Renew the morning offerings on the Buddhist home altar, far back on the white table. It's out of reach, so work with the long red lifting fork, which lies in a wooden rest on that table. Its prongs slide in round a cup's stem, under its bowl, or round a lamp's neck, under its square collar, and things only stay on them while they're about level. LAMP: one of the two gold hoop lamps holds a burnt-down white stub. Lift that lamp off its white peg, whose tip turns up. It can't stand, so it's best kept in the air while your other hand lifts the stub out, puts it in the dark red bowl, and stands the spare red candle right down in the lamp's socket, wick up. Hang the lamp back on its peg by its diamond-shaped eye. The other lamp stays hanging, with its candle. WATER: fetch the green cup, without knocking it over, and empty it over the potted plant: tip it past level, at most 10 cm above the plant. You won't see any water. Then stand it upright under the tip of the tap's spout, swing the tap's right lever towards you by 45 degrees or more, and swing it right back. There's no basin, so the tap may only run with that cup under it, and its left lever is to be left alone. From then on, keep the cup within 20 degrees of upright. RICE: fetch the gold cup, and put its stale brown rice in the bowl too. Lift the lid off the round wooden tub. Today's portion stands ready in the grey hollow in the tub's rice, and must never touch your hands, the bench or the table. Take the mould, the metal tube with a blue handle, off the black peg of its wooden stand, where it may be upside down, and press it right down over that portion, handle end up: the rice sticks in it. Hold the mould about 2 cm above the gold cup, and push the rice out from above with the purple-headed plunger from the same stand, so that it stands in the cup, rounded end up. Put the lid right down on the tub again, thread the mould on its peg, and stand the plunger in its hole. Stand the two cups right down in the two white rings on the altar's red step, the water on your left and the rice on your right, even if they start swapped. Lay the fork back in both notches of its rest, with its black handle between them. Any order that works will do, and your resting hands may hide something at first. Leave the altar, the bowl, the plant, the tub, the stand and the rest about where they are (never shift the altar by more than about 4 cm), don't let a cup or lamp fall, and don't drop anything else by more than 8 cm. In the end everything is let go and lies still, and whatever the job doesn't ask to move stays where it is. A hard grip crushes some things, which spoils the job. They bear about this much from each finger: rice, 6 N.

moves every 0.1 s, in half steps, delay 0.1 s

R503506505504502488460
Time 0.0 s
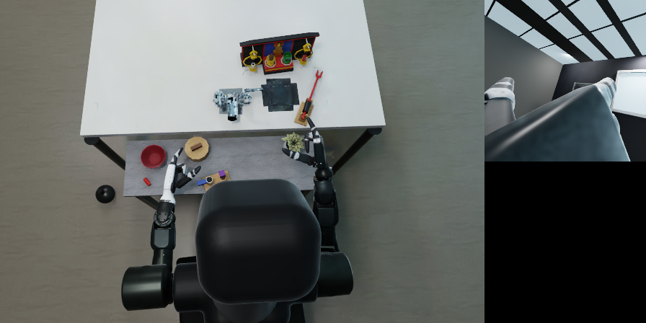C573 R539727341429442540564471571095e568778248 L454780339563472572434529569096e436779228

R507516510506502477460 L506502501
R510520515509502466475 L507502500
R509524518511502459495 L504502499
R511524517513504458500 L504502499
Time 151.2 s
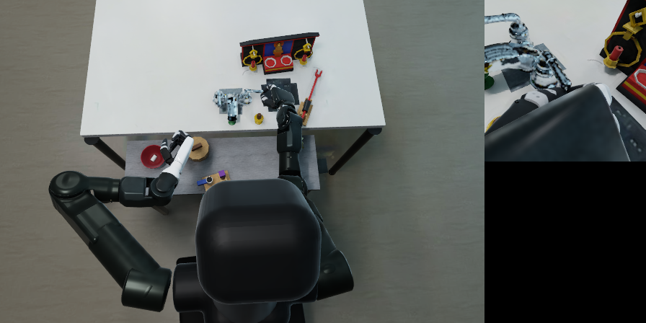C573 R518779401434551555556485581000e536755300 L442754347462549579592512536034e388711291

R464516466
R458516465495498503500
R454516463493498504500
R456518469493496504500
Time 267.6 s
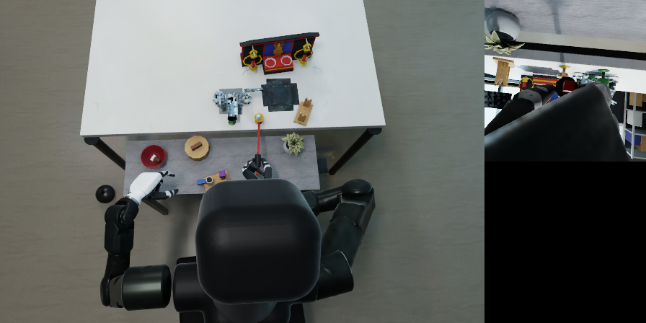C573 R513781336505549587401512499021e587746295 L441781315571565527474489596045e405769228

R500472500
R501482502e497484517
R501490502e496488512
R499492503
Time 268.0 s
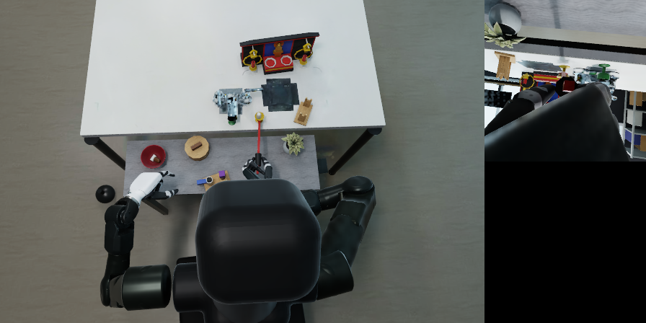C573 R514779336505549587401513499021e587744297 L441781315571565527474489596045e405769228

R499494503
hold
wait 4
R512494492502502499490
R522490486
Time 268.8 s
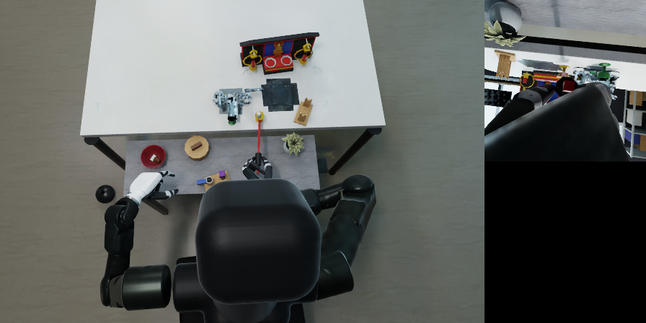C573 R514777336506548587401512500021e588743297 L441781315571565527474489596045e405769228

R533482500500504500490
R544478519497506499490
R547478546499506498490
R544476564503506498490
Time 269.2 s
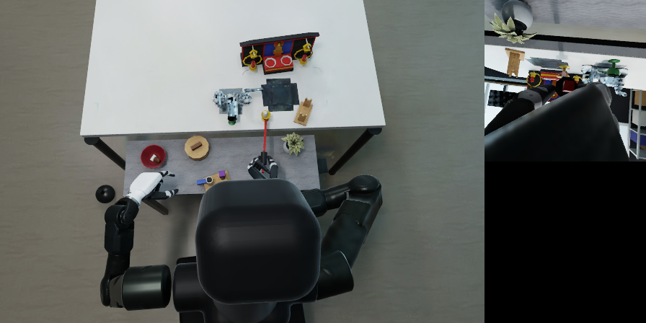C573 R520774338507550586401511502021e592740297 L441781315571565527474489596045e405769228

R533482555503506498490
R530482557503506498490
R525484565
R523484554
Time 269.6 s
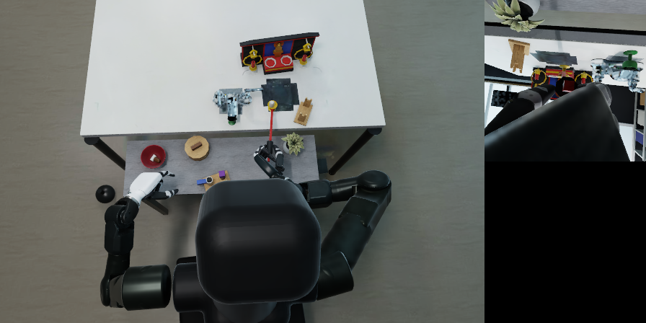C573 R524771348510550586401512504021e595733299 L441781315571565527474489596045e405769228

R524482558503506498490e503460519
R521486565e500460522
R515480559
R515476564506504501490
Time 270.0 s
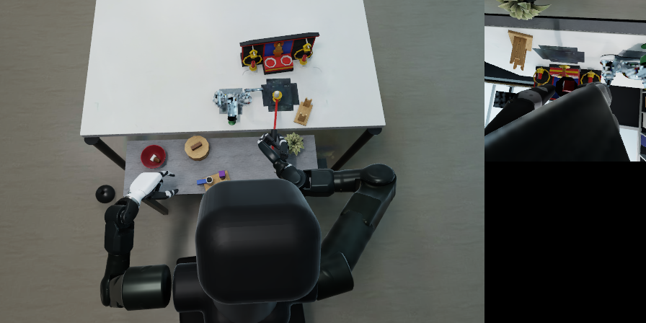C573 R528769359512549586401513507021e596727302 L441781315571565527474489596045e405769228

R514486569
R514486558
R509484558
R505488566
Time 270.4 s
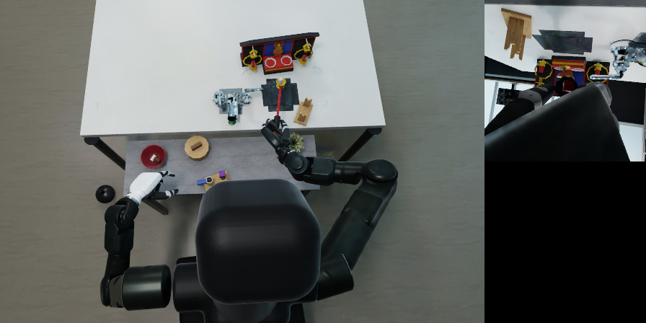C573 R530768369513549586401512507021e595724304 L441781315571565527474489596045e405769228

R507488558
R503488553503502501490
R504494557
R507494562
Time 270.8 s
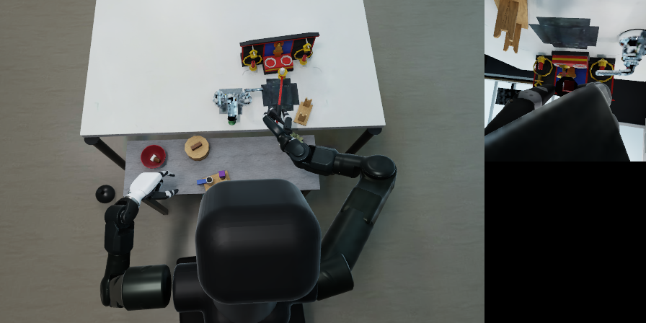C573 R532767380514549586401513509021e593722306 L441781315571565527474489596045e405769228

R506494561
R503498553
R503500546
R500498533502502499490
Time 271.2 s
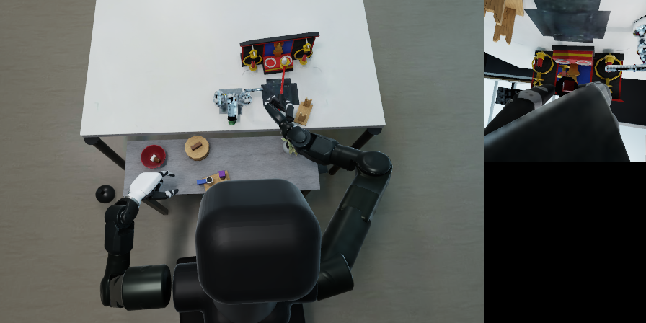C573 R534767390514548586401513509021e590721308 L441781315571565527474489596045e405769228

R501502528
R498504523
R501506521
R499502513
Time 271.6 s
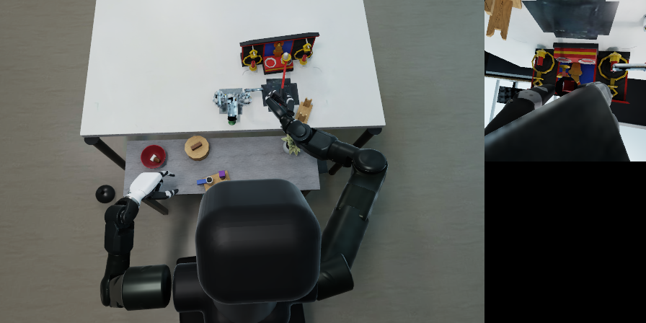C573 R535767395516548586401514510021e588721310 L441781315571565527474489596045e405769228

R500506507
R500508507
R504514507
R504516507
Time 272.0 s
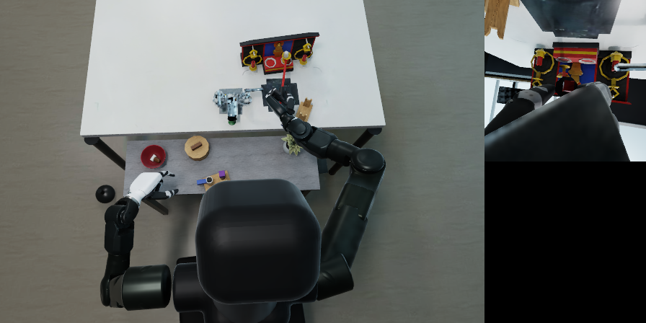C573 R535768397515547587401513510021e587722310 L441781315571565527474489596045e405769228

R502514503
R500510500
R499506498
R499504498
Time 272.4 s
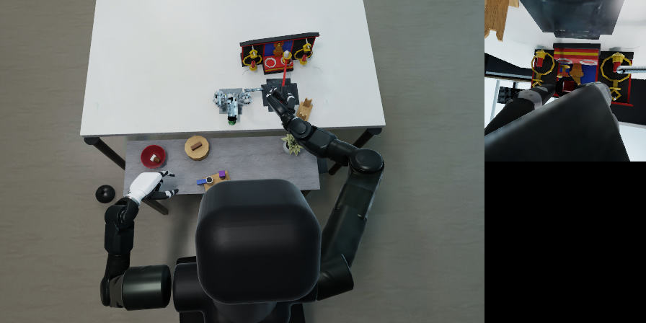C573 R536769397516547587401513510021e586723310 L441781315571565527474489596045e405769228

R499504498
R499504498
R497504499
hold
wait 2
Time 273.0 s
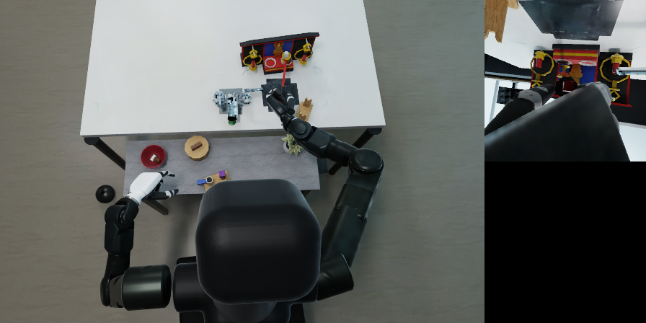C573 R536769397515547587401513510021e586723310 L441781315571565527474489596045e405769228

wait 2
R504504502
R504508507
R507510507499500498490
R504512507
R504510507
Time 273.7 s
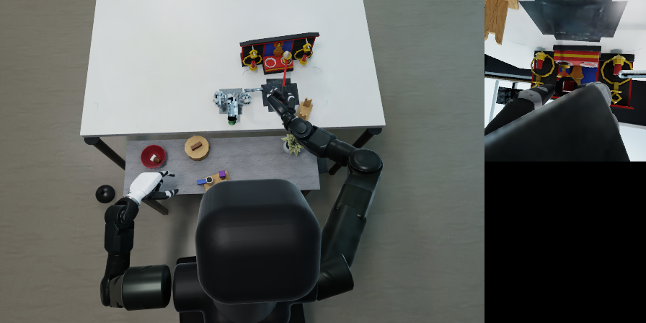C573 R537771398515548587401514510021e585724310 L441781315571565527474489596045e405769228

R504512507
R501514502
R501518497
R498516489
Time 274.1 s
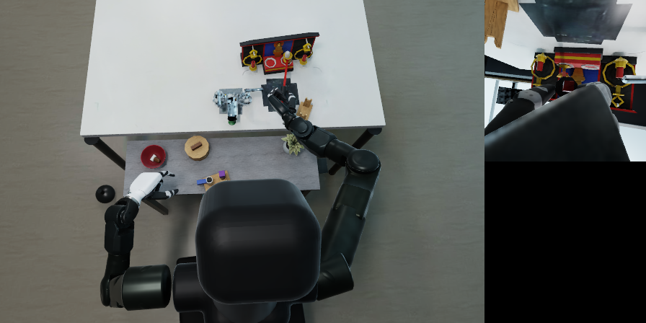C573 R537773399515547587401514510021e585725310 L441781315571565527474489596045e405769228

R499512484
R500508481
R500504478
R503502479
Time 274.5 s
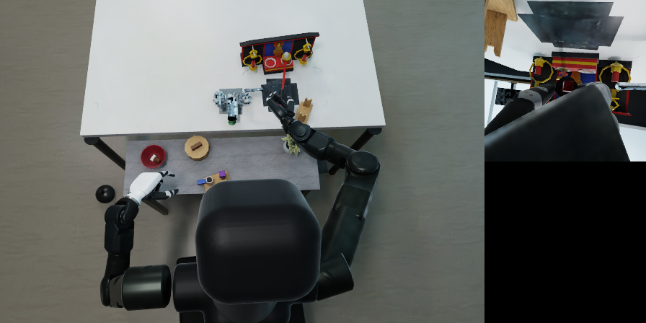C573 R536775396515548587401513509021e585726309 L441781315571565527474489596045e405769228

R503502479
R503502479
R505502478
R504502473
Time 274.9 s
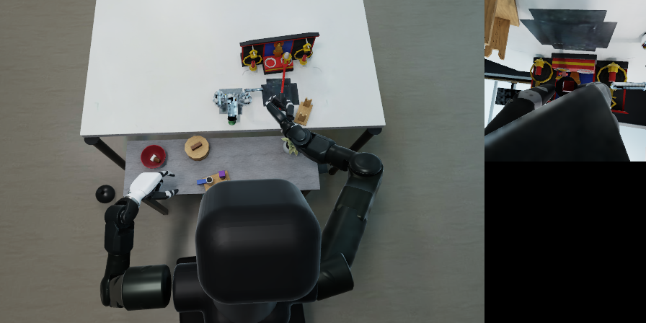C573 R535774392514547587401512509021e587726308 L441781315571565527474489596045e405769228

R504502473
R504502473
R506504480
R506504484
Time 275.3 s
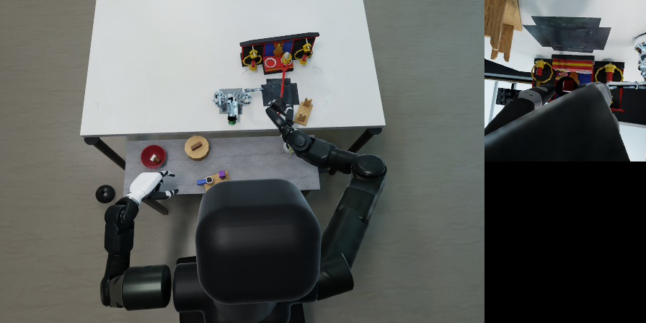C573 R535774388514547587401512509021e589726307 L441781315571565527474489596045e405769228

R505502485
R503502483
R503502483
R505502485
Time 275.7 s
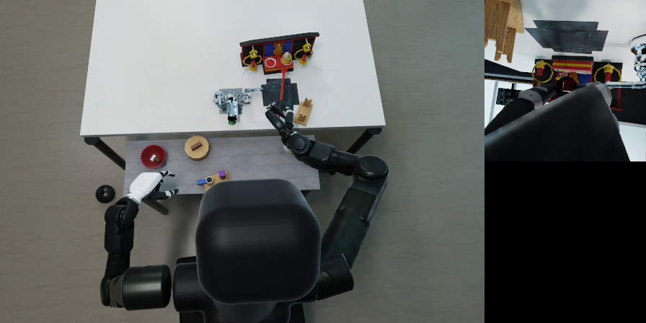C573 R534774385514547587401512509021e590726306 L441781315571565527474489596045e405769228

R506504491
R507502496
R506502498
R506502498
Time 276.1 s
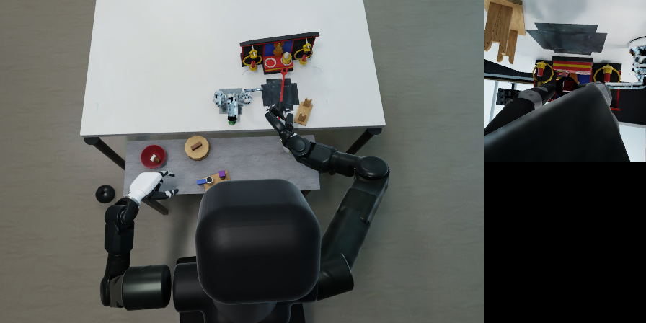C573 R534774384514548587401512509021e591726306 L441781315571565527474489596045e405769228

R506502498
R506502498
R504502499
hold
hold
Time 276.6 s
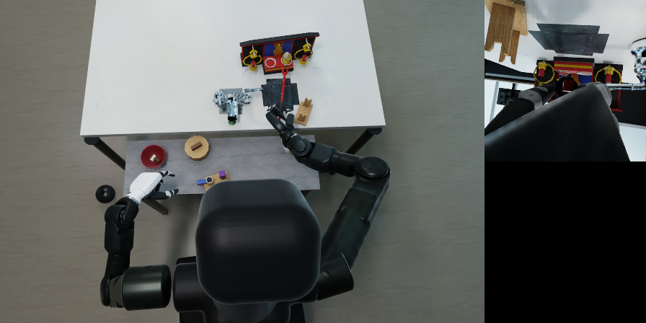C573 R535774384515548587401513509021e592726305 L441781315571565527474489596045e405769228

hold
R489504472499496498490
R477506443500492500490
R481508453498492501490
R484510450498494501490
R482506443500492500490
